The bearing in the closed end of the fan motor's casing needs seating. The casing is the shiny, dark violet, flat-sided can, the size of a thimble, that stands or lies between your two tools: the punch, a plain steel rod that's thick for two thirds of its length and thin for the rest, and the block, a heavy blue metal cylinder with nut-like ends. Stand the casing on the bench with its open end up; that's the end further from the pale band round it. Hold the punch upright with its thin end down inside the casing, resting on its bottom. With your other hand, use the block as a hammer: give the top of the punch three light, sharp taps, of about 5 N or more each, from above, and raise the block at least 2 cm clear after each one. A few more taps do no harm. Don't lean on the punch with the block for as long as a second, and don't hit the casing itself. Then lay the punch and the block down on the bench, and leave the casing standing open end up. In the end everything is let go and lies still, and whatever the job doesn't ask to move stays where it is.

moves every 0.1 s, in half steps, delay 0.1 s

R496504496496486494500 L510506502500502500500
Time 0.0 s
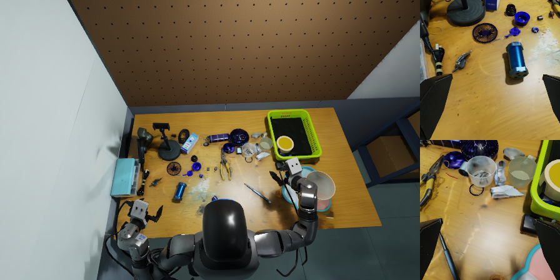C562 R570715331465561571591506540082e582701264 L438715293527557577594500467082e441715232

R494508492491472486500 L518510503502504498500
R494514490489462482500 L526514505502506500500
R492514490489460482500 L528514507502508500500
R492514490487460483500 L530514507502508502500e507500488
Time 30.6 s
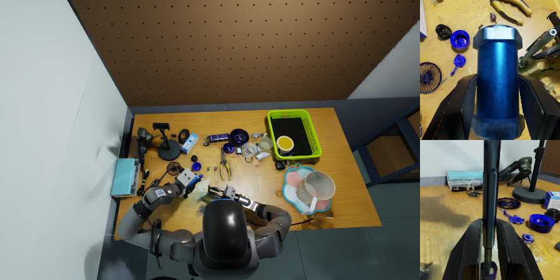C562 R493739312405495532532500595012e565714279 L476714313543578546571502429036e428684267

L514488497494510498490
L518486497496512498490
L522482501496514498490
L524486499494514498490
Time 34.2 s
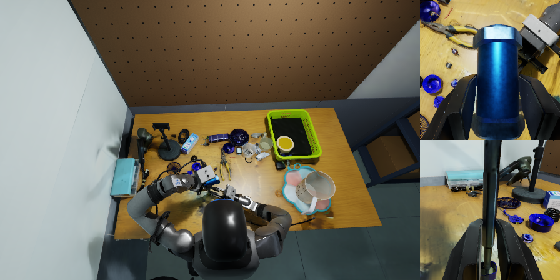C562 R494739312406495532532500595012e565714279 L495709311556579523541498409036e436677282

L502526510
L503526512
L501520512
L501522512
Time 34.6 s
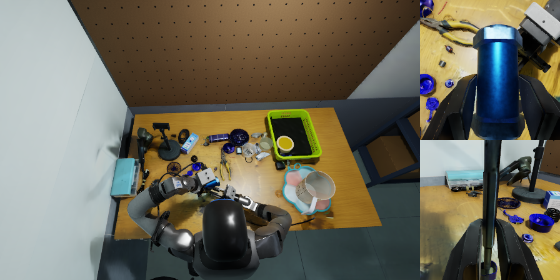C562 R494739312406495532532500595012e565714279 L495715311556579524541498409036e435680281

L501524512
L498528510
L492514506
L488502501494498508490
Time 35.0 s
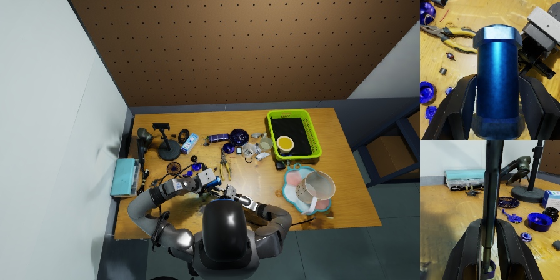C562 R494739313406496533533500594012e565714279 L497715312560575527541500409036e435681281

R496500496 L488490499492498508490
L492480500494498504490
L500470502
L502464504
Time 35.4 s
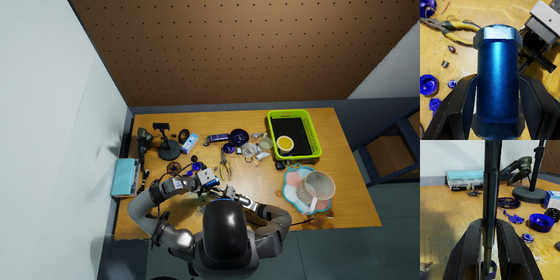C562 R494739312405496532532500595012e565714279 L495713312556579525541500409036e435679281

L502462504
L502462504
L502470502
L502494504
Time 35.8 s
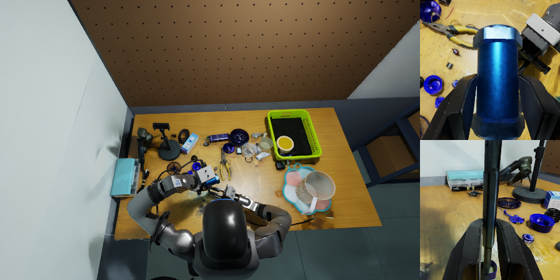C562 R493739312405496532532500595012e565714279 L495708312556579525541500409036e436677282

L504516504
L504526506
L503526512
L501526512
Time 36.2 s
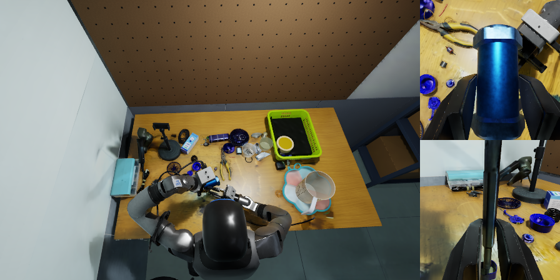C562 R493739312405495532532500595012e565714278 L495713311557579523540498409036e435679281

L501522512
L500522510
L501526512
L498528510
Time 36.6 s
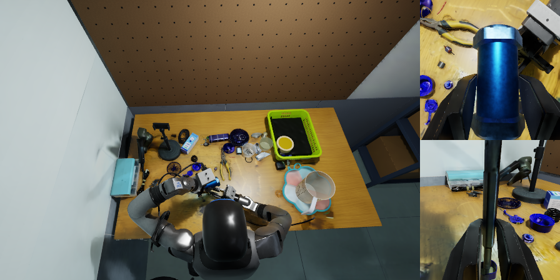C562 R494739312406495533533500594012e565714278 L497715312560576525540499408036e435681281

L492514504498498506490
L488502501496498508490
L488490497492498508490
L492480500494496504490
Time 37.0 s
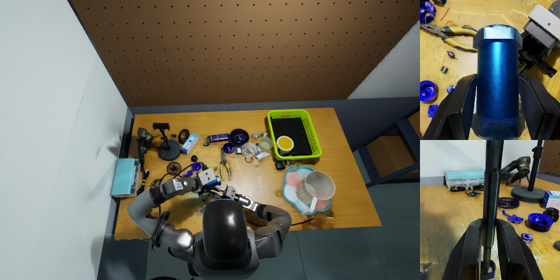C562 R494739312406495533533500594012e565714278 L496715312557578525540500408036e435681281

L496470504
L500464504
L500462504
L502462504
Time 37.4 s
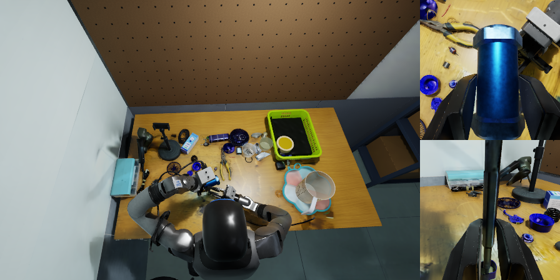C562 R494739312406495533533500595012e565714278 L495709311556579525541500409036e436678282

L502472504
L502484504
L502492506
L502492506
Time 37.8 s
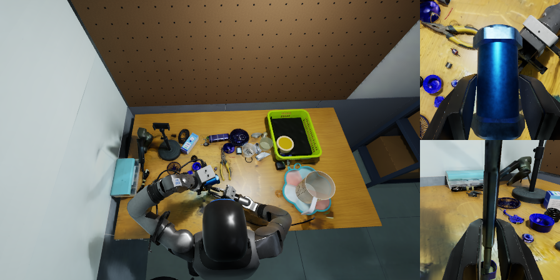C562 R493739312406495532533500595012e565714278 L495708311556579524541499409036e436676282

L504492506
L504492506
L504494506
L500496504
L500496502
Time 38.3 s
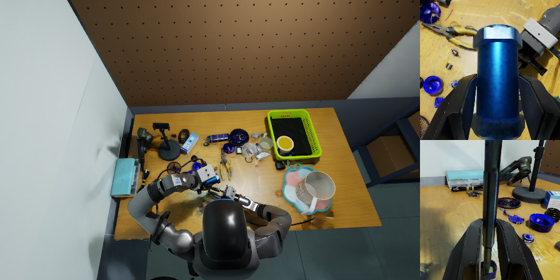C562 R493739312406495532532500595012e565714278 L495707312556579525541499409036e436676282

hold
hold
hold
hold
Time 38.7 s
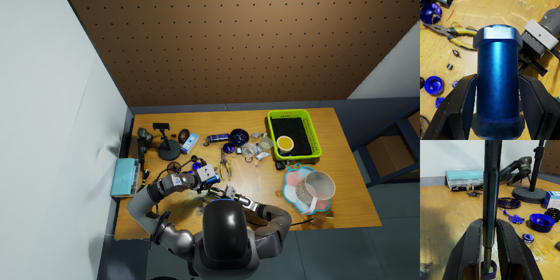C562 R493739312405496532532500595012e565714279 L495707312556579525542499409036e436676281

R500496502 L490498500500496500490
R498490504 L480496501500492500490
R496486506 L472496501500488500490
R496482506 L470498499498490500490
R498478506 L470498497498490500490
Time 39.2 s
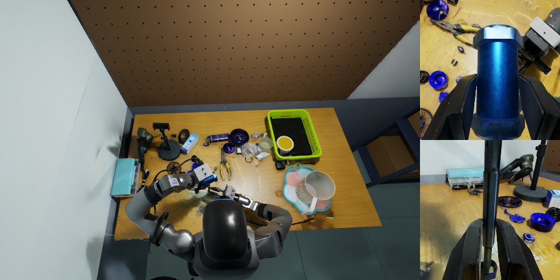C562 R493739312405498531531500595012e566713279 L491706313555579529547500412036e434675279

R498474506502502506490 L470496499500488500490
R496468506502502508490 L470498499500488500490
R494464508504502508490 L470500499498488500490
R494460508504502510490 L472504499498488500490e489488468
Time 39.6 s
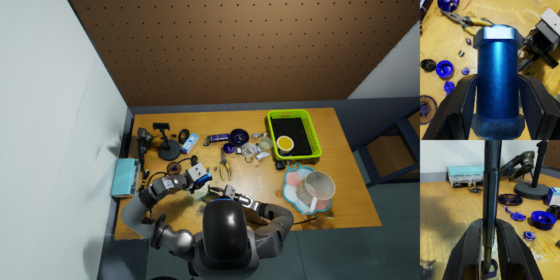C562 R493738312405500531531501595012e567712279 L486705313552579533553500415036e432674274

R496460508504502510490 L470506499500486500490e488488466
R496456506504502510490 L470514499498484500490
R496450506504502508490 L474522499496486500490
R494446506504502510490 L478524499498486500490
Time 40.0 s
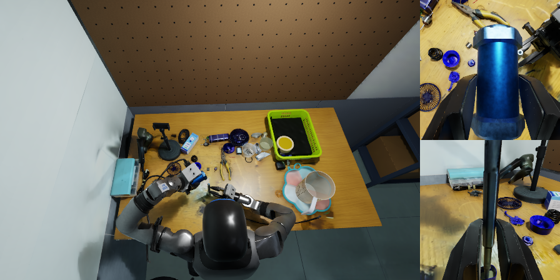C562 R493734312405500532532500595012e569709280 L480706313549579538561500421036e430673269

R494446504504502510490 L480526501498486500490
R494448506504502510490 L482530501498486500490
R496446506504502510490 L486530501498486498490
R494444506504502510490 L486532499500486498490
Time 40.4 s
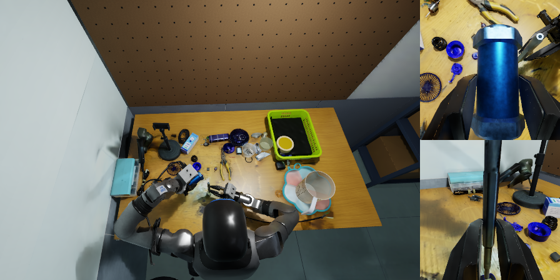C562 R493730312405501531531500595012e571706281 L478710313546579541567500426036e429674266

R496444508504502510490 L488530499500488498490
R506456508500502502490 L488532499498488500490
R516466509498502492490 L488532501500488500490
R522474509495502486490 L484532501500488500490
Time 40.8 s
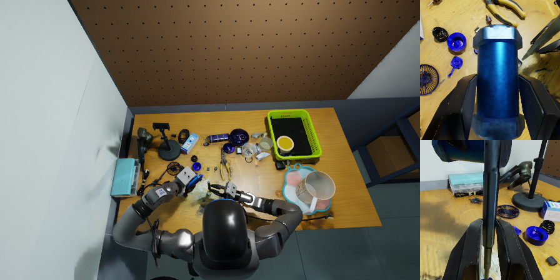C562 R495726312405506532532499595012e574702282 L476715313544579544572498431036e428674263

R520480505493502484490e524460495 L484532501500488502490
R520484503491502482490 L484530503500488502490
R518480505493502482490 L484532503500486502490
R518480505493502480490 L482532501500486502490
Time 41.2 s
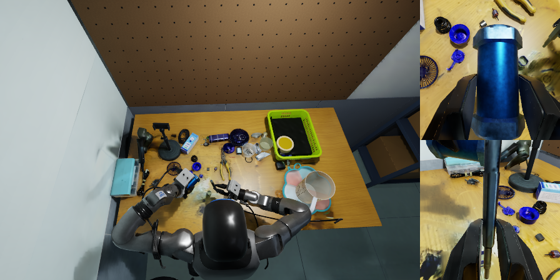C562 R501728312408524532533500594012e578694281 L474720313541579546577498436036e428675261

R516482505493502480490 L482532501500486502490
R518488505493502480490 L482532501500488502490
R516490505493500480490 L484532501500488502490
R516494505493500478490 L482532499500488502490
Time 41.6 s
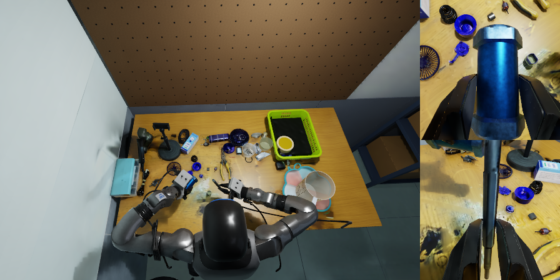C562 R507729313415544530533499594012e580686281 L472725314537579550582498443036e428675260

R516496505493502478490 L482532499500488502490
R518498503491502478490 L482532499500488502490
R518498505491502478490 L484532499500488502490
R516498505493502478490 L486532497500488500490
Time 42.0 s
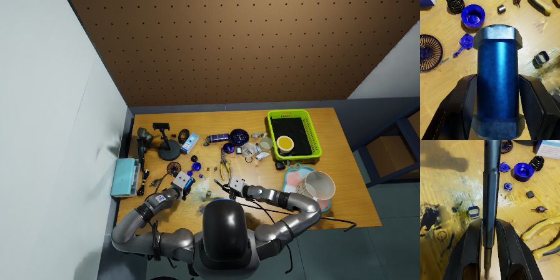C562 R511731312424558528534500594012e580681281 L469729314533579552586498448036e427676260

R516502505493502478490 L488532497500488500490
R516502507493502478490 L488532497500488500490
R516502509493502478490 L488530497500490502490
R514504509495502480490 L486532497500490502490
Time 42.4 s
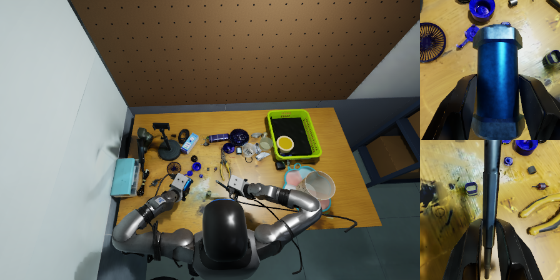C562 R516734312435573523534500594012e579678283 L467734314529578555589498455036e427677260

R514506509495502480490 L486532497500490502490
R512506509495502480490 L486532497500488500490
R513506511495502480490 L486530497500488500490
R513506511495502480490 L486532497500488500490
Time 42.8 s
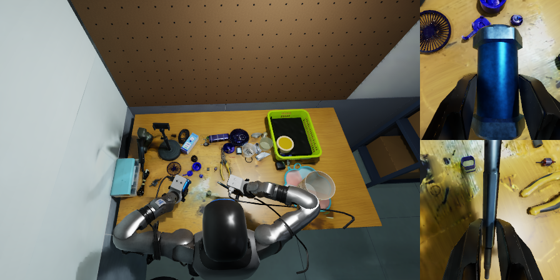C562 R520737311448583518533501594012e577677286 L465739315525578557592498462036e427679261

R513506513495504480490 L486532497500490502490
R511508514497504480490e483508521 L486532497498490502490
R511508514497504480490e481510521 L486530495498490502490
R507508516502502490490 L486532495498488502490
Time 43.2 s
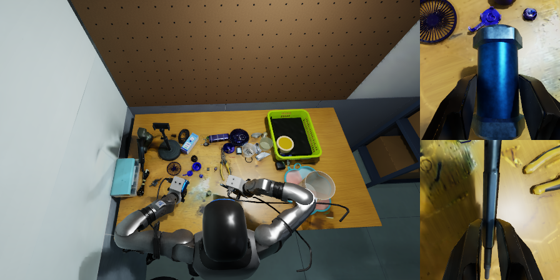C562 R524741310463592512534501594012e575678289 L462744315521578558595498469036e427682262

R501506520 L486532493500488502490
R497510520506502506490 L490532494500494500490
R495512518506500508490 L488530495
R493512516506500508490 L490532494
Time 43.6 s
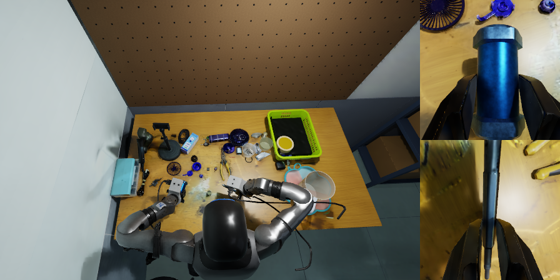C562 R527745310467594512535501594012e574680289 L460749316517578560597498474036e427685263

R493512518508500508490 L492532492
R491514518508500508490 L496528492
R489514519508500508490 L498522492
R487514519508500510490 L502514492498502502524
